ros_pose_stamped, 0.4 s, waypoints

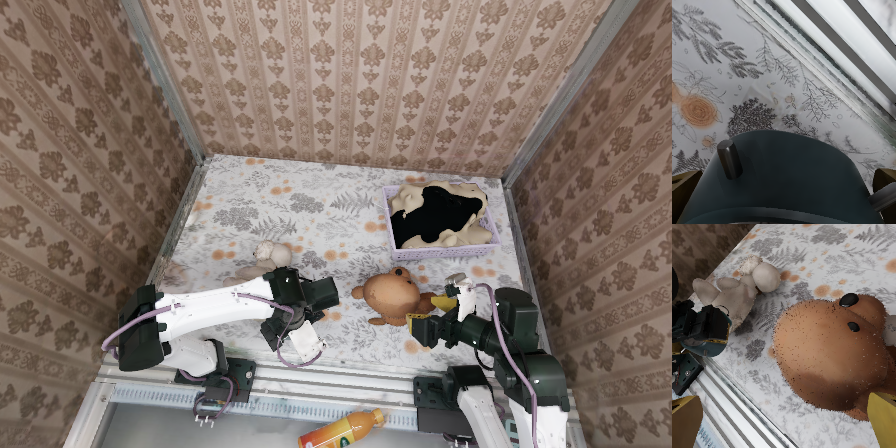R 127 -182 272, 49 70 -52, 60 -70 -38, 86. L 102 106 128, -1 3 -100, -67 74 3, 86. Camera -115 -4 962, 54 3 -84, 9 -100 1
right_pose: {position: {x: 0.1269, y: -0.1821, z: 0.2724}, orientation: {x: -0.844, y: -0.215, z: -0.372, w: 0.320}}
right_gripper: {position: 0.0857}
left_pose: {position: {x: 0.1018, y: 0.1061, z: 0.1281}, orientation: {x: -0.358, y: 0.934, z: 0.017, w: 0.003}}
left_gripper: {position: 0.0864}

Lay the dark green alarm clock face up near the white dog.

right_pose: {position: {x: 0.1086, y: -0.1589, z: 0.2783}, orientation: {x: -0.790, y: -0.332, z: -0.409, w: 0.314}}
right_gripper: {position: 0.0872}
left_pose: {position: {x: 0.1854, y: 0.0906, z: 0.1370}, orientation: {x: -0.311, y: 0.950, z: 0.007, w: -0.003}}
left_gripper: {position: 0.0460}
